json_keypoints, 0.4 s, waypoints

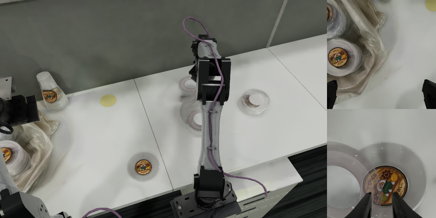R 478 -413 43, 9 -16 -98, -85 -53 1, 22. L 283 250 317, 46 0 -89, -1 -100 0, 90. Camera -221 4 855, 60 -20 -78, -32 -95 0
{"right": {"points": [467.2, -393.9, 161.5, 495.3, -401.8, 43.2, 460.1, -423.8, 43.6]}, "left": {"points": [227.1, 250.6, 423.2, 282.2, 195.3, 316.8, 283.6, 304.9, 317.1]}}

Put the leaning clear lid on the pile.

{"right": {"points": [467.2, -393.0, 148.5, 495.6, -400.8, 30.3, 460.0, -422.9, 30.6]}}
